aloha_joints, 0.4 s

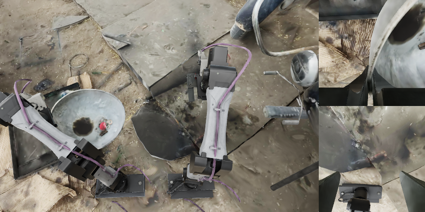R joints -11 86 109 -88 -5 -11, 274 -203 297, 43 1 -90, 3 -100 0, 87. L joints 55 94 106 -92 11 28, 171 378 249, 27 4 -96, 43 -90 8, 3. Camera -111 -36 954, 48 1 -88, -3 -100 -2
[0.967, 1.632, 1.855, -1.602, 0.200, 0.492, 0.03, -0.184, 1.503, 1.904, -1.533, -0.085, -0.191, 1.00]

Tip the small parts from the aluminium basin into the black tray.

[1.070, 1.767, 2.001, -1.558, 0.120, 0.530, 0.00, -0.184, 1.503, 1.904, -1.533, -0.085, -0.191, 1.00]
